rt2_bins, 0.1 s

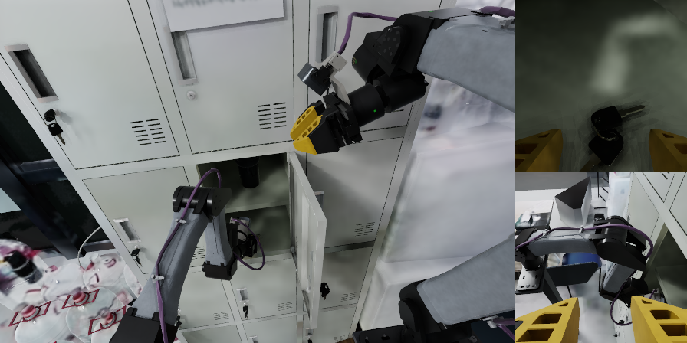R 216 -63 547, 8 91 -41, 100 -8 2, 30. L 458 78 35, 81 -33 -48, -37 -93 1, 54. Camera -140 22 727, 83 -2 -56, -9 -99 -10

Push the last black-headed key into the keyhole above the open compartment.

0 128 128 128 128 128 128 174 128 128 129 127 128 129 106
